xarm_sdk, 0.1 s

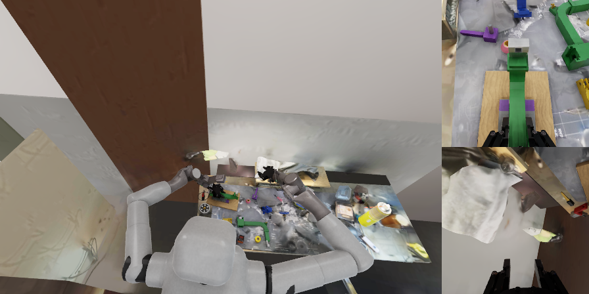R 532 -241 282, 68 40 -62, -66 71 -26, 35. L 478 -33 57, -10 -71 -70, -99 14 0, 22. Camera -102 -39 1193, 65 4 -76, 8 -100 2
right.set_servo_cartesian([531.6, -241.0, 282.0, -157.2, 47.7, -119.8])
right.set_gripper_position(421)
left.set_servo_cartesian([477.8, -32.6, 57.1, 179.6, -45.8, -97.5])
left.set_gripper_position(268)

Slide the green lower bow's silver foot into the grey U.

right.set_servo_cartesian([531.6, -241.1, 282.1, -157.3, 47.6, -120.1])
right.set_gripper_position(413)
left.set_servo_cartesian([485.2, -29.3, 54.1, 179.6, -45.7, -93.0])
left.set_gripper_position(144)
